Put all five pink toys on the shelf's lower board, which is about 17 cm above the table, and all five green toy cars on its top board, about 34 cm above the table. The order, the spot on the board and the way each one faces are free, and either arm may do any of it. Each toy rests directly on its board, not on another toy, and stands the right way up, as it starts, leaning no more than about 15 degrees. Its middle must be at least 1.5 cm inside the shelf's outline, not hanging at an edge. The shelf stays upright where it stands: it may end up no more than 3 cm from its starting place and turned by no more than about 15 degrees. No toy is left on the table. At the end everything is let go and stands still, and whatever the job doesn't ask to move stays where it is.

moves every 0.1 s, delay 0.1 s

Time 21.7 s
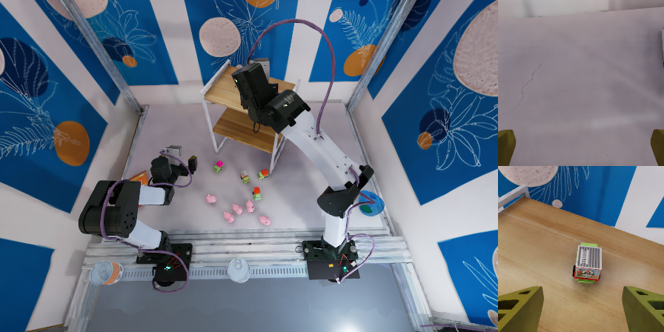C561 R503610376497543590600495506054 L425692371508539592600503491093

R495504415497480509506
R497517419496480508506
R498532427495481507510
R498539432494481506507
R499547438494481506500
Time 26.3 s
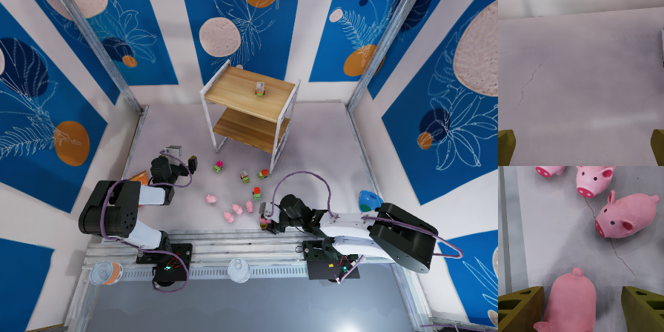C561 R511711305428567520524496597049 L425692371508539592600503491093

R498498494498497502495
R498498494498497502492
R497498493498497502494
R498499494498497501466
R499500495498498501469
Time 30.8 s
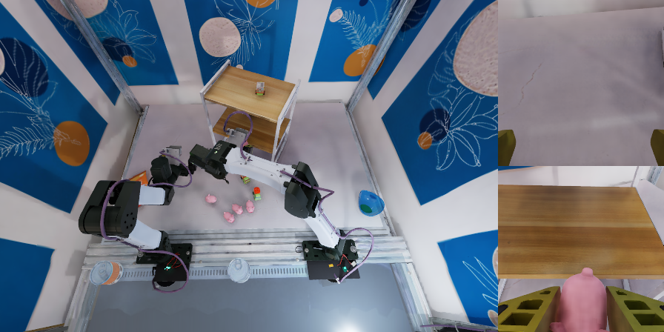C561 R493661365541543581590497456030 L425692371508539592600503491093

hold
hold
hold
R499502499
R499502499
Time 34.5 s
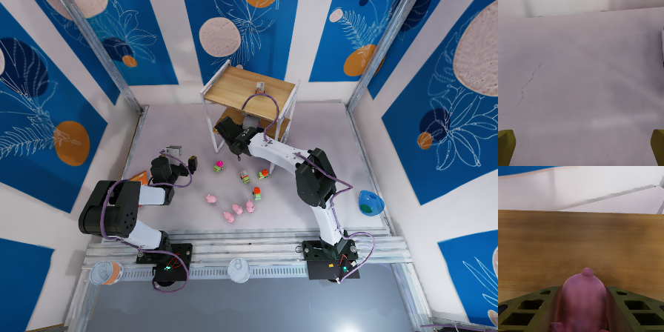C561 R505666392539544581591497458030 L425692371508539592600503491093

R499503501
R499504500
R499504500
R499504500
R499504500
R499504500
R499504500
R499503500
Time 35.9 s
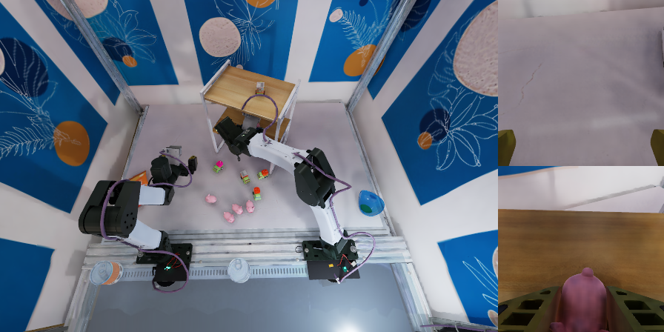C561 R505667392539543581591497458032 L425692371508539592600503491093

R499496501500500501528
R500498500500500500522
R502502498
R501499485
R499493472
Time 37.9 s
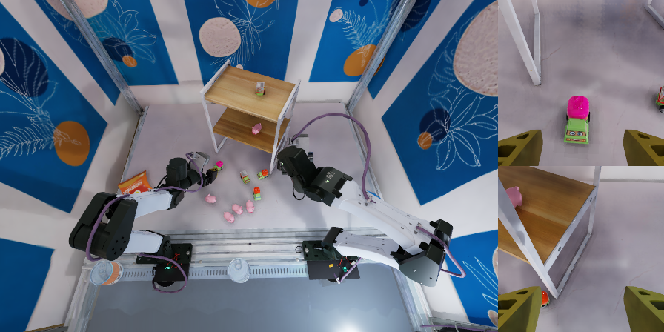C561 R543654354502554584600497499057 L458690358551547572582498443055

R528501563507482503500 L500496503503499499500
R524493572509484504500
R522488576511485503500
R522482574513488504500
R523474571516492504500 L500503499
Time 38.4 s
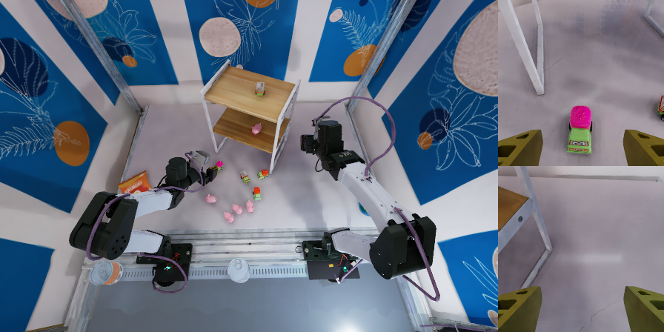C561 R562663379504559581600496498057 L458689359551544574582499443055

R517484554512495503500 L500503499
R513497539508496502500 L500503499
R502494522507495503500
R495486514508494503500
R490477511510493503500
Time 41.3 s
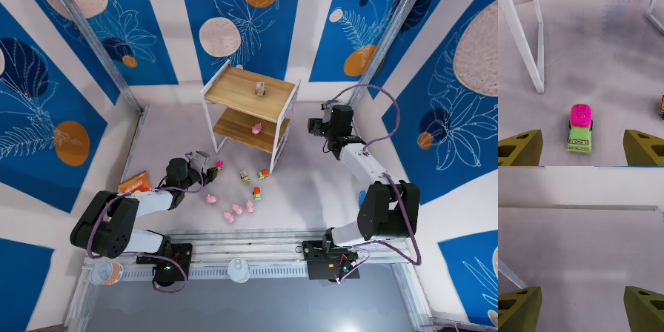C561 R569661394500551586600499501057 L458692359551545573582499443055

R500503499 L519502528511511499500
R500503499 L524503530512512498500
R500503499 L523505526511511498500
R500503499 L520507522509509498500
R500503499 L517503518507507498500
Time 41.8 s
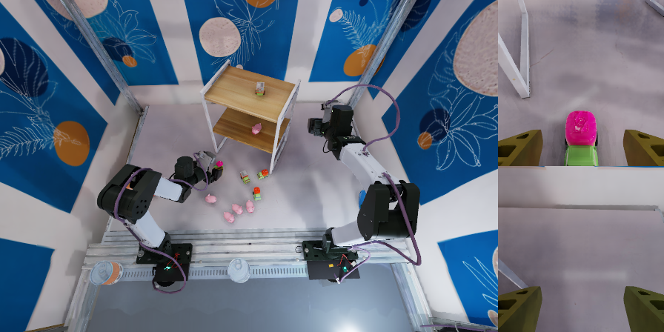C561 R569661394500551586600499501057 L463702366556545570578500437055

R500503499 L515501516506506498500
R500503499 L507502508503502499500
R500503499 L499506501499498500500
R500503499 L498503499499498500494
R500503499 L498502499500499500494
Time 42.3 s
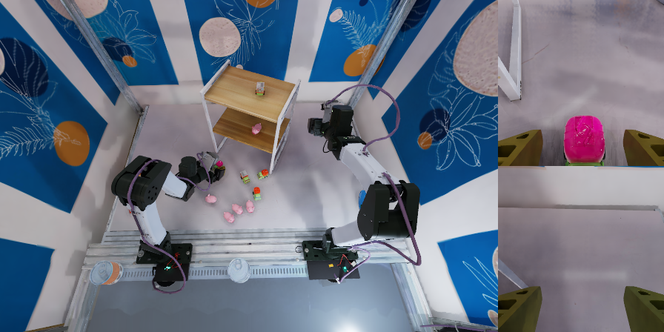C561 R569661394500551586600499501057 L464706368557545569578499437052

R500503499 L500500500500499500494
R500503499
R500502499
hold
L501499500500500500494
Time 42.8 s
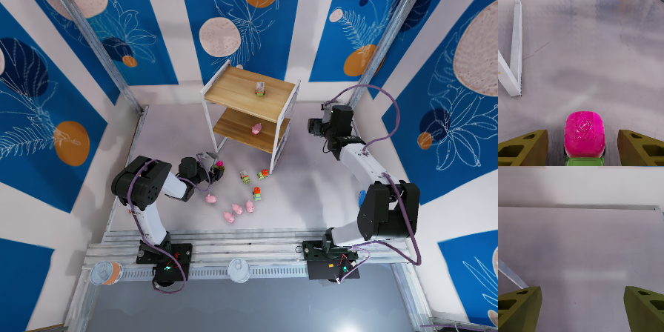C561 R569662394500552586600499501057 L464706368556545569578499437045

L500499500500500500494
L500499500500500500494
hold
L500499501500500500469
L500499500500500500470
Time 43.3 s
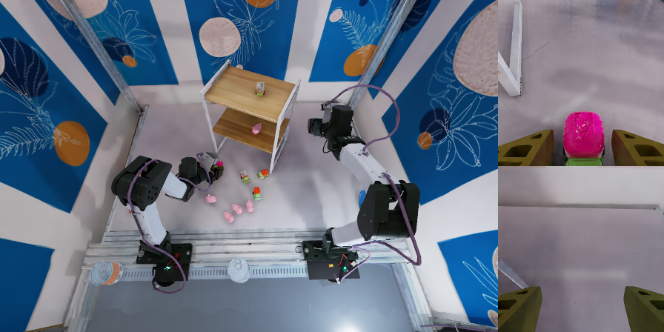C561 R569662394500552585600499501057 L464706368556545570578499438025

L500499500500500500483
L500499500500500500483
L500499500500500500483
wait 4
L498495496497500501490
L496490491494501501490
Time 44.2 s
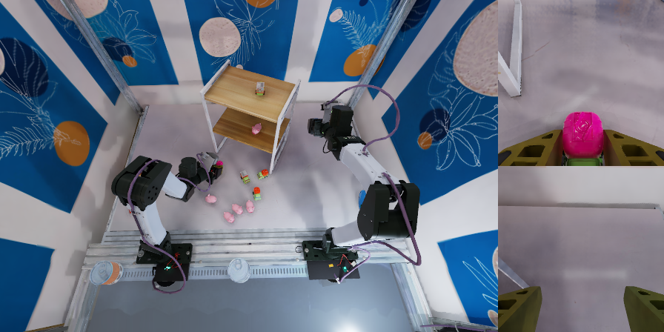C561 R569662394500552585600499501057 L464706368556545569578499438025

L494465494494499501490
L493445497496498500490
L495430495497497500490
L496425493496497500490
L495426489495497500490
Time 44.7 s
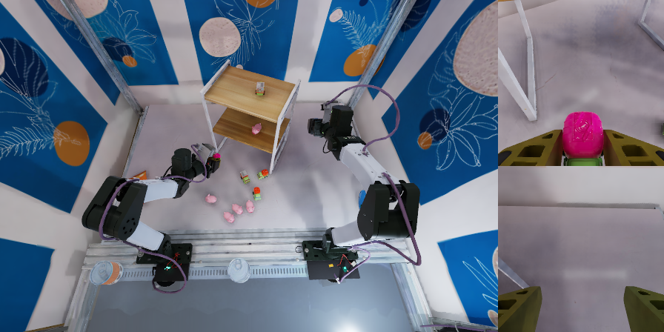C561 R569662394500552585600499501057 L463680367556542571579500438025

L494429487494497500490
L493431486494497501490
L494430486494497501490
L495428487495497500490
L496426488496497500490
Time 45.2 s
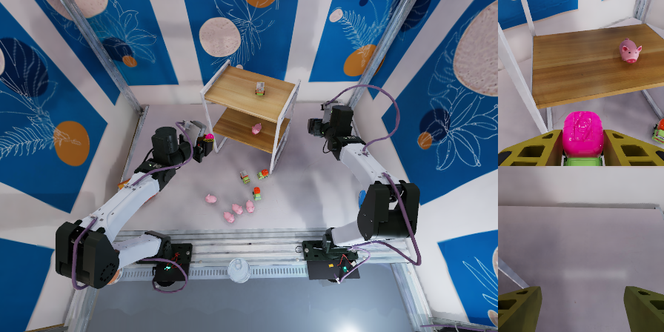C561 R569662394500552585600499501057 L462642364555537575581499441025

L499431494495497501490
L501435499494496502490
L509440511496497501490
L515449522497497501490
L518479527496498502490
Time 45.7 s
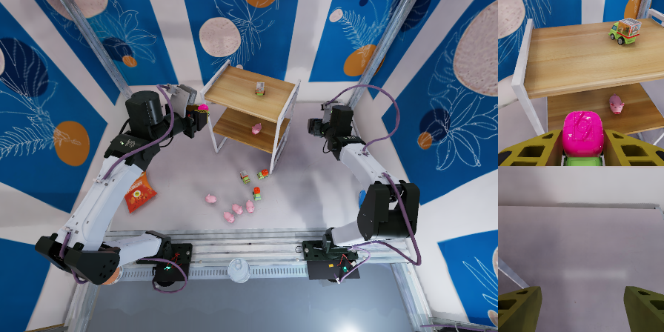C561 R569662394500552585600499501057 L466610367554533577582500442025

L519501528495499502490
L511513518495499502490
L505510511497499501490
L500500505
L500496503
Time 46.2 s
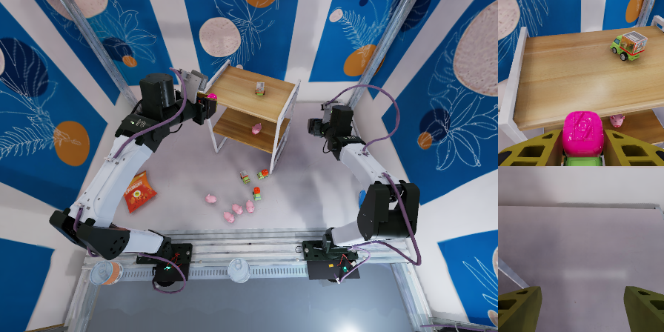C561 R569662394500552585600499501057 L470613373553537576582499443025

L500496503
L500496503
L500496503
L500496503
L500496503
L500496503
L500498502
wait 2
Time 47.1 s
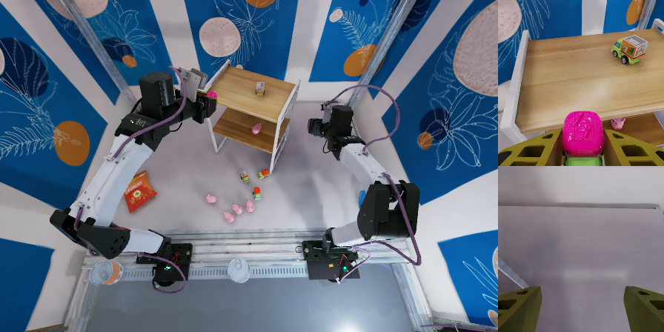C561 R569662394500552585600499501057 L470612373553537576582499443025

hold
L508499513
L515498526500498500490
L528502543
L538507551
L537515547496499502490
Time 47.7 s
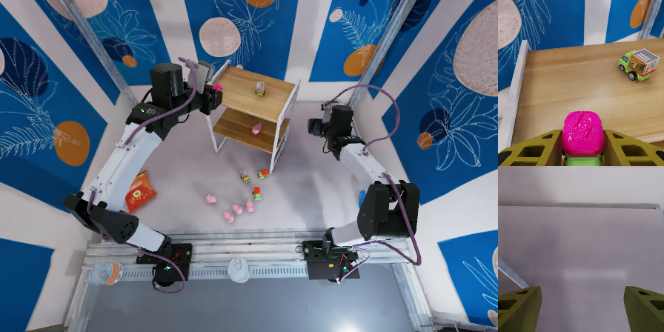C561 R569662394500552585600499501057 L480613387552538576583499444025

L532520540494499503490
L524516533494499503490
L521513528494499503490
L518509522496500502490
L515508517497500501490
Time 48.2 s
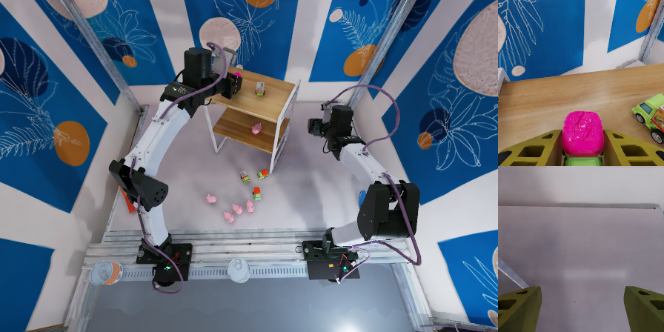C561 R569662394500552585600499501057 L490614402552538577583499444025

L509510507500501500490
L505509502502501499490
L504514501
L503507499502501499490
L501500495
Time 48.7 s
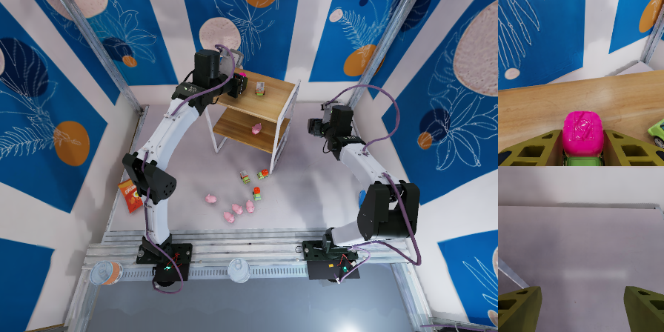C561 R569662394500552585600499501057 L493620407552537577583499444025

L500500494
L499500493
L499500492
L499500492
L499500492
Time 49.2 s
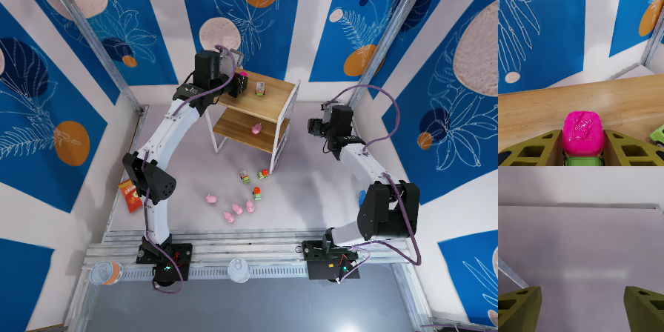C561 R569662394500552585600499501057 L493619407553536577583499444025

L499500492
L500500494
L500500495
L501500496
L501500496
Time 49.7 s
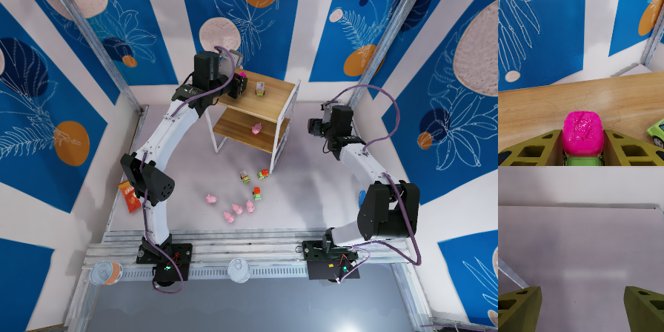C561 R569662394500552585600499501057 L493619406553536577583499444025

L501500498
hold
hold
hold
L499497499500500501530
L499494499500500500530
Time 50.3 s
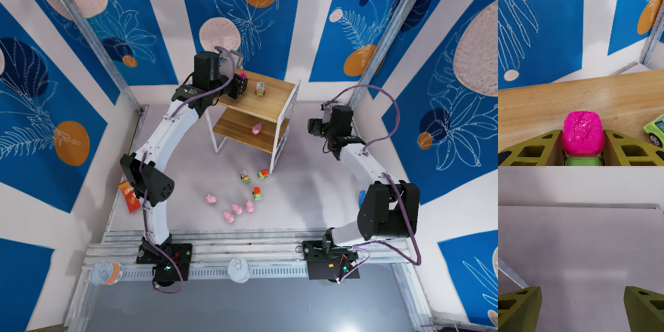C561 R569662394500552585600499501057 L493620405552538576583499444043

L499496499500500500522
L500494501
L496488493500502500500
L490482485499505501500
L487474474498508503500
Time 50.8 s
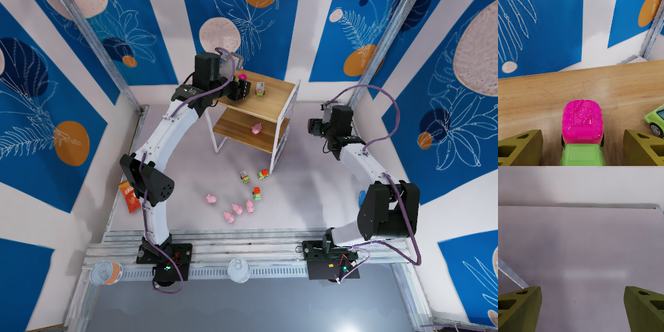C561 R569662394500552585600499501057 L492622403552543574582498443054

L486464465500510503500
L481469452498514504500
L479482441494518505500
L475498430493523506505
L474514424493527506505
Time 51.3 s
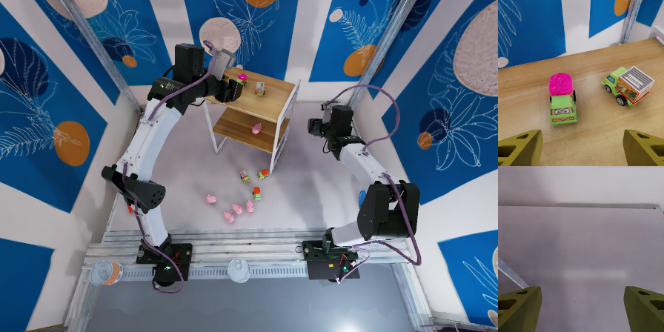C561 R569662394500552585600499501057 L483611381562549561570499429058

L472532425493529507507
L473538429495530506505
L474545436497531505500
L474551440498531504500
L474555445500530503500
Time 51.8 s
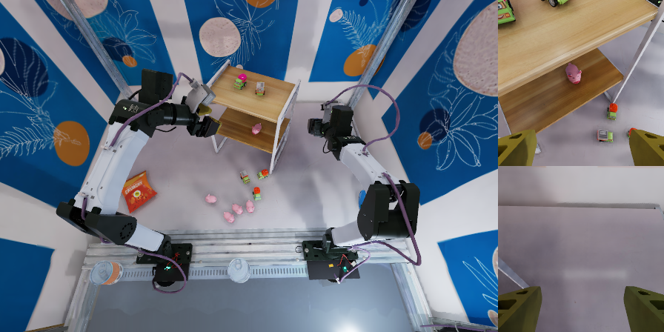C561 R569662394500552585600499501057 L468628354571560536546499411063

L475557448501529502500
L476559452503528501500
L477559455504528500500
L478565460503526498500
L479569464503525497500
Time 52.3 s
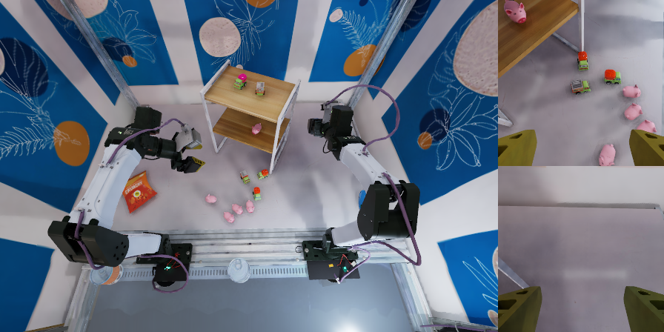C561 R569662394500552585600499501057 L457651339574565517522501402063

L482571473506523495500
L484570482510521493500
L494570489506514490500
L503568495503508488500
L510552495499505489500
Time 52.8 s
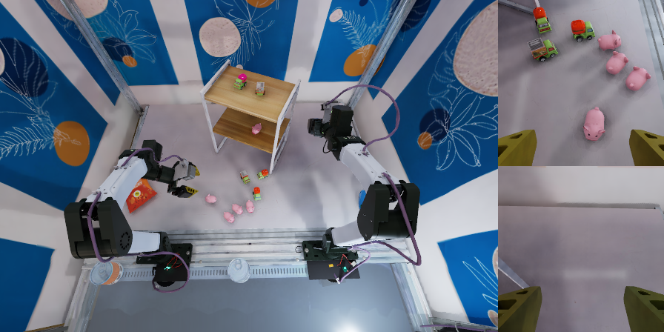C561 R569662394500552585600499501057 L450682328577563502501502400063

L511538495497502491500
L509519499499501493500
L508509499498500493500
L506503500497500494500
L505502498495500494500
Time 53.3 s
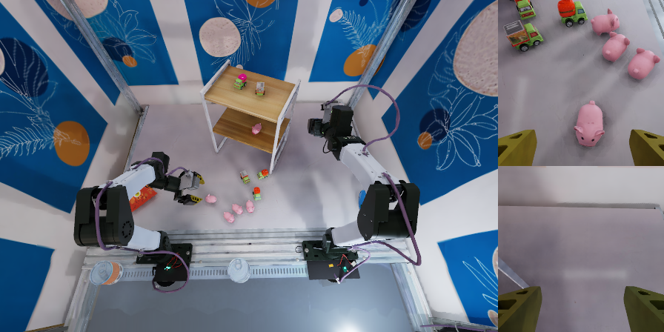C561 R569662394500552585600499501057 L451691328579562502499505400063

L505503496494500494500
L505502496494499494500
L504501496495499495500
L503500497497499496500
L502500498497500498500
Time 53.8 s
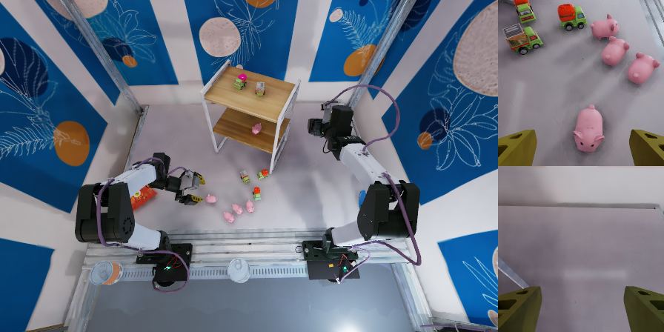C561 R569662394500552585600499501057 L453691328582558500500501400063

L501501498
hold
hold
hold
L504509501504504499500
L509519504509509497500
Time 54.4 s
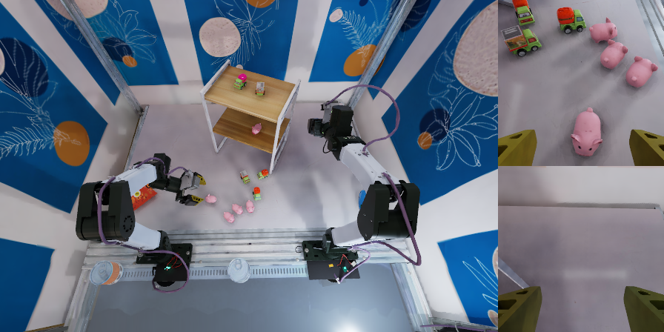C561 R569662394500552585600499501057 L453693327582557498498500400063

L513530503508511496493
L515535503508512495493
L513530507508510496495
L512525511509509496500
L509517513509507497500
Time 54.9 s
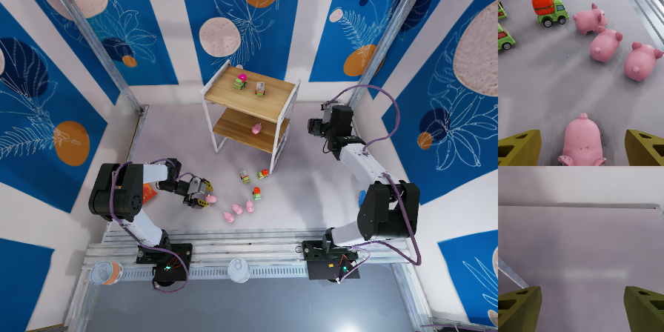C561 R569662394500552585600499501057 L459706326584552487485500401056

L508512514508505498500
L504507508504502499500
L501506499499500500500
L499504498498499500492
L499503498498499500492
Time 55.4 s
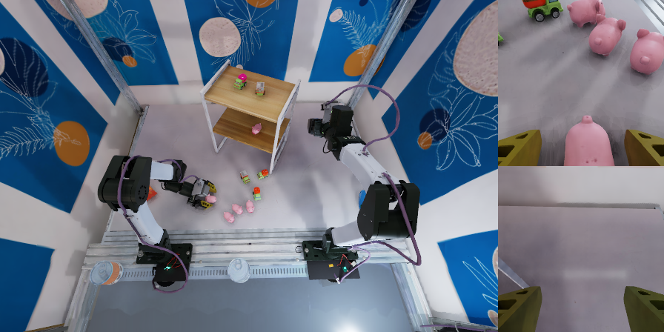C561 R569662394500552585600499501057 L460708326584552485482501402051

L500502499499499500492
L499502499499499500495
L499502499499499501493
L499501500499499501495
L499501501500499501467
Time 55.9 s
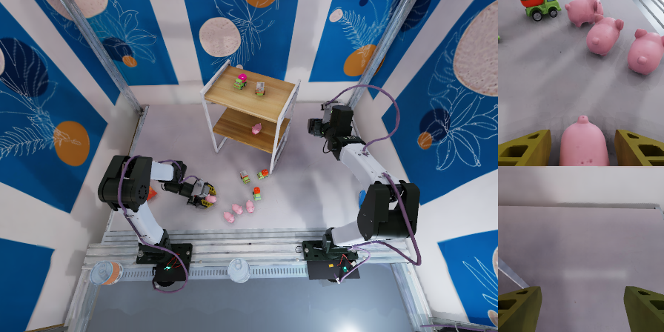C561 R569662394500552585600499501057 L460708326584552485483499401040

L499501501500500500469
L500501501500500500479
L500500501500500500479
L500500500500500500480
hold
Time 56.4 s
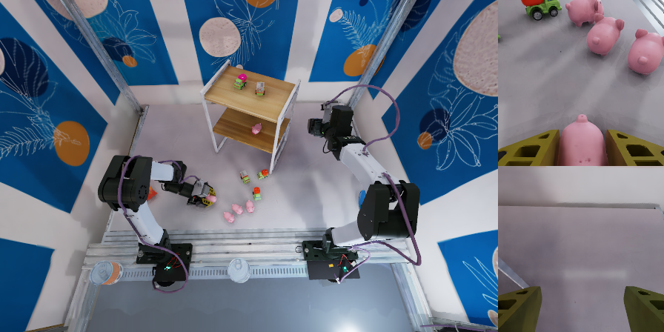C561 R569662394500552585600499501057 L460709326584552485483499401030

L502486503499496500490
L504472506497493500490
L509461516500486500490
L515454525504481500490
L518455527504477500490
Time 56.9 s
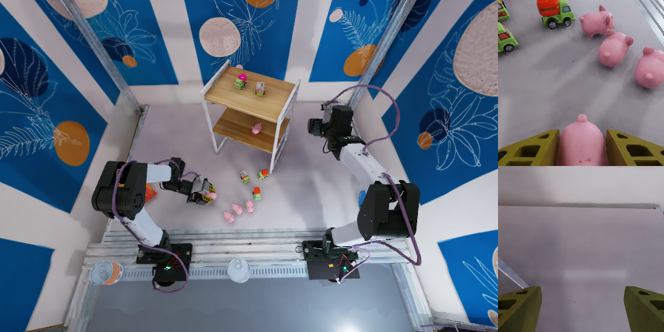C561 R569662394500552585600499501057 L462700329585553494493499400030

L517458530503473501490
L516457534503468500490
L517454537503465499490
L519446542504459495490
L520439547506454492490
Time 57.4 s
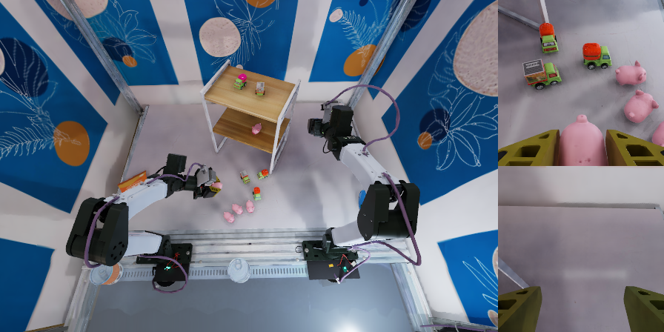C561 R569662394500552585600499501057 L471685334583553520524499403030

L523424551510449487490
L525410556514446483490
L527414556515446483490
L527417558516447483490
L534433555514455485490
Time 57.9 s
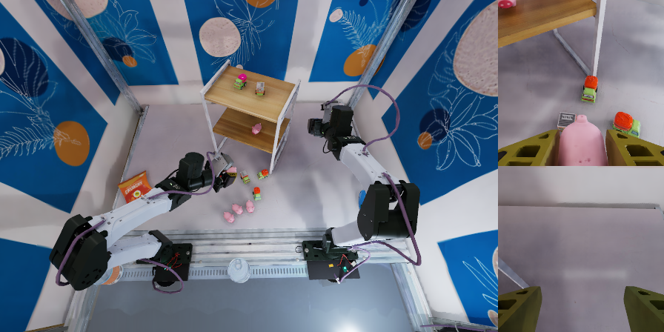C561 R569662394500552585600499501057 L490666344567545559566500425030

L540450552510463488490
L531468548508474492490
L522477544508484494490
L507475533509489494490
L501470526510491493490
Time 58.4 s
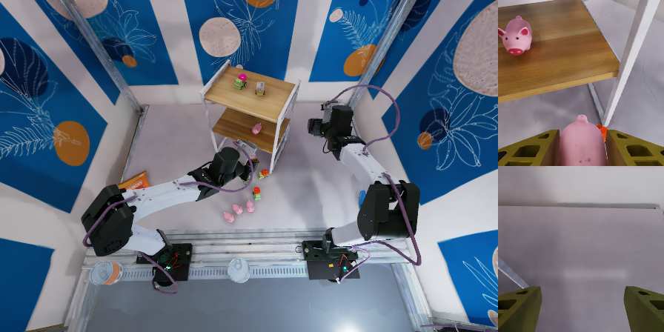C561 R569662394500552585600499501057 L503668353555548568578500437030

L498462520511491491490
L499460519511492491490
L499460519511492491490
L499460519511492491490
L499465517510493492490
